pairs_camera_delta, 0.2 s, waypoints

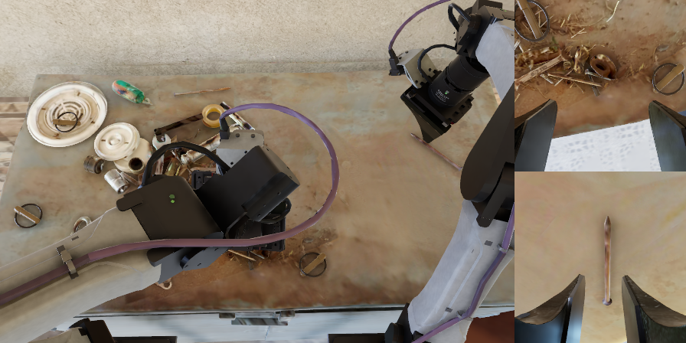R 340 -80 749, -11 34 93, 72 -62 31, 31. L -16 83 586, 18 -6 98, 98 5 -18, 78. Camera 692, 0 -44 -90

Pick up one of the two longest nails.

R: position x=+6 y=-2 z=-1 rotation rx=-0.2 ry=+0.1 rz=-1.4 grip=-1 | L: position x=+33 y=+10 z=+17 rotation rx=+2.2 ry=+1.1 rz=-1.9 grip=-1
